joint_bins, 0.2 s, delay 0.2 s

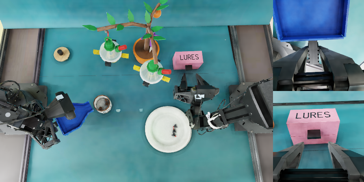R joints 15 28 48 -70 79 168, 125 -212 52, 97 -1 -25, -2 -100 -2, 44. L joints -24 -28 54 -1 64 -54, -79 304 110, -2 1 -100, -86 -51 1, 18. Camera -138 11 796, 26 0 -97, -1 -100 0

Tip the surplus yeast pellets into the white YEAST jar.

128 128 128 128 128 128 173 127 151 115 130 113 157 0
